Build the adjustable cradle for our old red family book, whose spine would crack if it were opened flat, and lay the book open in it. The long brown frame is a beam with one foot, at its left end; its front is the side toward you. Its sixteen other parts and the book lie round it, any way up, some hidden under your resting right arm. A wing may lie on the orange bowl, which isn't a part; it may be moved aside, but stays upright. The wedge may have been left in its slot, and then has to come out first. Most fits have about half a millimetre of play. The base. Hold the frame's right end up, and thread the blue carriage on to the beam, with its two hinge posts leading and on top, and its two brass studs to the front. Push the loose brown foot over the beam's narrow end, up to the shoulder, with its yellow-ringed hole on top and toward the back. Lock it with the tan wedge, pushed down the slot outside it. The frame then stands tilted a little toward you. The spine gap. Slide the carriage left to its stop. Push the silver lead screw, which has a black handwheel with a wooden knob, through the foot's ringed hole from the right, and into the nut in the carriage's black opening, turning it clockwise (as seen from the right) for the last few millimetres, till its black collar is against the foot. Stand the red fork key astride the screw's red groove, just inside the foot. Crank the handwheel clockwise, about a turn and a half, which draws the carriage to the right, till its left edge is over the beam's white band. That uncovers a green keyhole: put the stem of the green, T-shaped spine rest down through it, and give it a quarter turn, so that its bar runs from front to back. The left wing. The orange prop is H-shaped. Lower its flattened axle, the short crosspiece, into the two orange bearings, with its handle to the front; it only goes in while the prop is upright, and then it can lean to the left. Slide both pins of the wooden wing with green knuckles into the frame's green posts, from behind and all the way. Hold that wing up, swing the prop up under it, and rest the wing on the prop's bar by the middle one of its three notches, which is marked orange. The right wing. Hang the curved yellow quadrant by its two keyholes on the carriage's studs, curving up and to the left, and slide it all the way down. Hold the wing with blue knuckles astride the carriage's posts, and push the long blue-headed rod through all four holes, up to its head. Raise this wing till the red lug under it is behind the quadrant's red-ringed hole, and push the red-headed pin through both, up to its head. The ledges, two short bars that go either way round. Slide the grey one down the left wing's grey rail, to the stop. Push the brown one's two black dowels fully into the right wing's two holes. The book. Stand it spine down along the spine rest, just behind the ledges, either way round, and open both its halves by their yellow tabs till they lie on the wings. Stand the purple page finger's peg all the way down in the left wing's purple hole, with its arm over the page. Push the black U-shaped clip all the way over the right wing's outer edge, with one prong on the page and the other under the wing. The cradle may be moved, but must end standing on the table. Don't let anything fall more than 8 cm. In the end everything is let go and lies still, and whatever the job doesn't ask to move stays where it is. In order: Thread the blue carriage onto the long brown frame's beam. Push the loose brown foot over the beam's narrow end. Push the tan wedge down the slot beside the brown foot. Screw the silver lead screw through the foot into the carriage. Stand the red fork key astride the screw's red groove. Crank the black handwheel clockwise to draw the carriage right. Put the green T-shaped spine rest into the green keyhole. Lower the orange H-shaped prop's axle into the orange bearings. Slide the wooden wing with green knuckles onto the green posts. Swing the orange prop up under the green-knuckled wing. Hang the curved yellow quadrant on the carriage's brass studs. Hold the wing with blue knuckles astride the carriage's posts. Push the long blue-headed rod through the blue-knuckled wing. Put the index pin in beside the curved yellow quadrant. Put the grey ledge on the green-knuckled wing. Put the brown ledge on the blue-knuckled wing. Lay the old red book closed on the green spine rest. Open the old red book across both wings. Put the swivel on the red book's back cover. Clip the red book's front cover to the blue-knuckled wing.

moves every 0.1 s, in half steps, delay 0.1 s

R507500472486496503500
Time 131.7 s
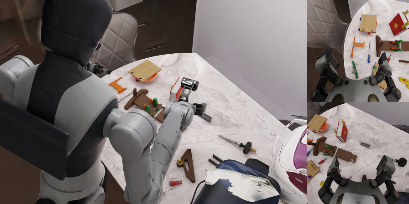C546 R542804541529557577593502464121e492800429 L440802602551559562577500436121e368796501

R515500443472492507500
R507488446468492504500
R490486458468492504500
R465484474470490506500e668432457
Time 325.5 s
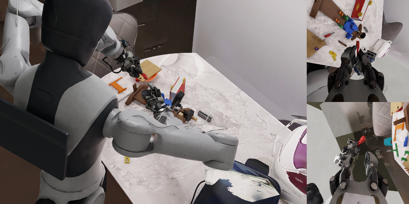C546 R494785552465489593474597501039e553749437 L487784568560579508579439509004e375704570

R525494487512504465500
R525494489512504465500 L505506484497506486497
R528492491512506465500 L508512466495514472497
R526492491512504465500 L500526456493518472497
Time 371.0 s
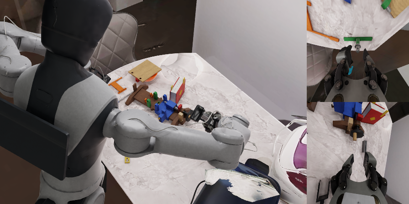C546 R558825537465561571553450569031e555739432 L419833586500600500461500408030e351734566

L500512500
L498512500
L498508500
hold
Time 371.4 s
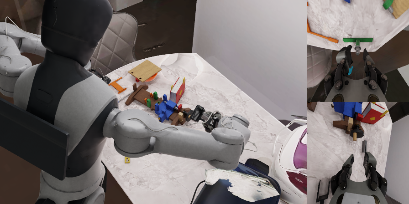C546 R558825537465561571553450569031e555739432 L419835586500600500461500408030e351734567

hold
hold
L500500500500500502470
L500500500500500502470
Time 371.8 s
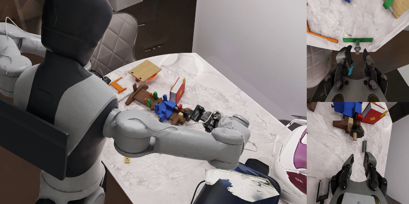C546 R558825537465561571553450569031e555739432 L419835586500600500461500408023e352735567

L500500500500500500483
L500500500500500500490
L500500500500500500490
L500500500500500500489
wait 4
R474486491503494512500 L500478498498498500490
R447472485507488524500 L500458498496498498490
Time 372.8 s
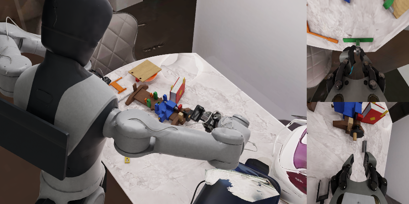C546 R557825536464560571553450569031e555739432 L419835586499600499461499408012e352734567

R455476484505492520500 L504458504
R455478482505492520500 L510470499490494493490
R443470479507488526500 L514474491477488489490
R453478482505490520500 L512480501482488491490
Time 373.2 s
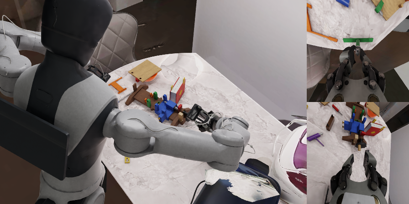C546 R546819534449550570555455571031e555739430 L419829584502600491464492407012e350732566

R453478482505492520500 L516482499483488491490
R443470479505488526500 L521480489477486489490
R453478480505490520500 L520482493482490491490
R453478482505492520500 L524482495482490491490
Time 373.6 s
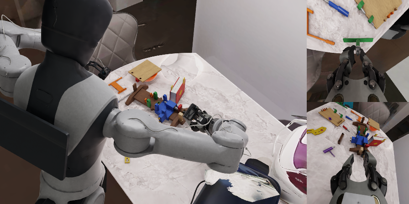C546 R536813530437538568556461573031e554739429 L422825582510597476471480406012e350732566

R443472479505488526500 L531480486477486487490
R453478482505490522500 L526484491483488491490
R451478485505490520500 L527486487482490491490
R439472481507488526500 L535484478475488489490
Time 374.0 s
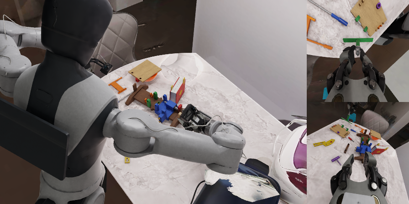C546 R527807527427524564556466576031e554740428 L427822579519591464477468408012e352732567

R449478485505490522500e498514496 L529488484482490491490
R447482489503492518500e496516498 L531486482480490491490
R438472493505490522500 L543480474473486487490
R454482494505492516500 L529488484484490493490e506520500
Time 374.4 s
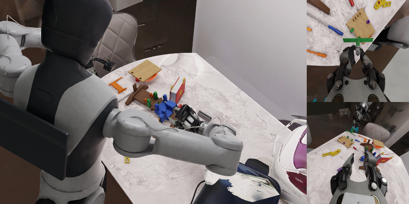C546 R516802524420510560555471578031e554742429 L434819574529582451482454413012e354734568

R466496510502496506500 L533488482482490491490e506526498
R469500520 L549480471471484485490
R475498513 L554480465467482486490
R488498505 L554480467469484486490
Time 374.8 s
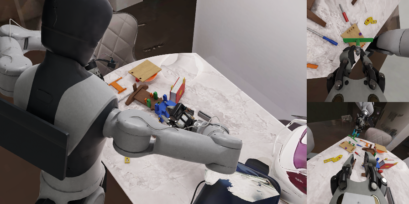C546 R509800526418506558554473580031e554743431 L443816569540570441487441421012e356738568

L554480467469484486490
L556478467469484486490
L556480465469484488490e512542491
L558480463467484488490e509548487
